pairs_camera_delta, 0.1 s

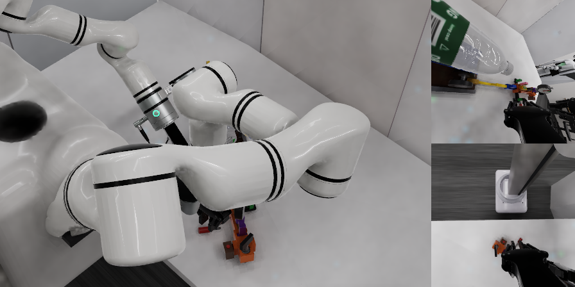R -13 141 1079, -1 66 75, -73 -51 45, 19. L -23 78 1205, 53 84 13, 16 5 -99, 18. Camera 1012, 0 -66 -75

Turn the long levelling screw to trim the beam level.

R: position x=+28 y=+0 z=-25 rotation rx=+0.5 ry=-13.4 rz=-15.5 grip=-1 | L: position x=+0 y=+0 z=+0 grip=-1
